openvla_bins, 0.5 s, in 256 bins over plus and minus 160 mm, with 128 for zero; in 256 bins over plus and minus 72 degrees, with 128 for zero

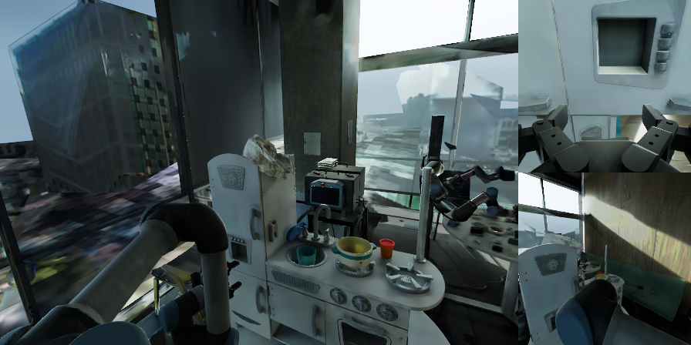R -81 390 981, 71 -22 67, -7 -97 -24, 85. Camera 585, -7 -97 -24

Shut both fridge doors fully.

done
